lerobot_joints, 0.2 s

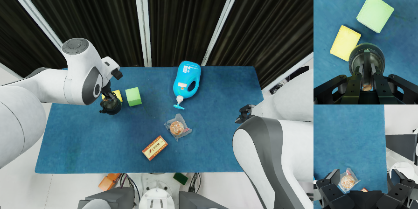R joints -1 -41 0 -154 -1 112 46, 322 -256 309, -2 0 -100, -100 2 2, 85. L joints 14 0 -15 -138 0 140 -7, 493 241 176, 2 0 -100, -64 -77 -1, 10. Camera 189 6 849, 38 3 -92, 7 -100 0
{"right_j1.pos": -0.6, "right_j2.pos": -41.2, "right_j3.pos": -0.1, "right_j4.pos": -154.1, "right_j5.pos": -0.6, "right_j6.pos": 111.7, "right_j7.pos": 45.6, "right_grip.pos": 100, "left_j1.pos": 14.3, "left_j2.pos": 0.4, "left_j3.pos": -15.3, "left_j4.pos": -138.5, "left_j5.pos": 0.1, "left_j6.pos": 140.0, "left_j7.pos": -6.5, "left_grip.pos": 12}

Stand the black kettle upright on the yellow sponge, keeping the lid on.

{"right_j1.pos": -0.6, "right_j2.pos": -41.2, "right_j3.pos": -0.1, "right_j4.pos": -154.1, "right_j5.pos": -0.6, "right_j6.pos": 111.7, "right_j7.pos": 45.6, "right_grip.pos": 100, "left_j1.pos": 14.6, "left_j2.pos": 5.9, "left_j3.pos": -14.6, "left_j4.pos": -131.7, "left_j5.pos": 1.9, "left_j6.pos": 137.5, "left_j7.pos": -5.3, "left_grip.pos": 0}
